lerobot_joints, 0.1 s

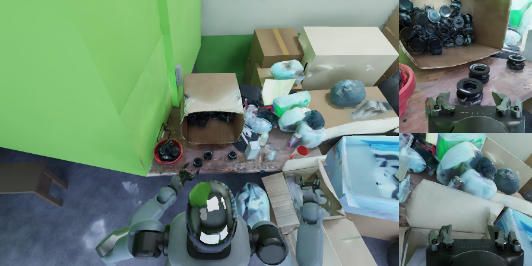R joints -97 60 68 112 9 -24 -11, 404 -596 164, 84 -34 -41, -10 -86 50, 66. L joints 60 -52 6 -104 -33 11 -7, 506 67 55, 80 -48 -37, -52 -86 0, 79. Camera -135 27 1369, 56 1 -83, 1 -100 0
{"right_j1.pos": -96.8, "right_j2.pos": 59.7, "right_j3.pos": 67.9, "right_j4.pos": 111.7, "right_j5.pos": 9.0, "right_j6.pos": -23.7, "right_j7.pos": -10.7, "right_grip.pos": 64, "left_j1.pos": 60.3, "left_j2.pos": -51.6, "left_j3.pos": 6.3, "left_j4.pos": -104.0, "left_j5.pos": -32.6, "left_j6.pos": 10.7, "left_j7.pos": -6.8, "left_grip.pos": 76}

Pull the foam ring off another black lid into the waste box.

{"right_j1.pos": -99.9, "right_j2.pos": 58.5, "right_j3.pos": 67.6, "right_j4.pos": 112.3, "right_j5.pos": 8.6, "right_j6.pos": -17.2, "right_j7.pos": -14.4, "right_grip.pos": 65, "left_j1.pos": 56.9, "left_j2.pos": -55.4, "left_j3.pos": 8.3, "left_j4.pos": -97.5, "left_j5.pos": -31.0, "left_j6.pos": 9.3, "left_j7.pos": -5.4, "left_grip.pos": 77}
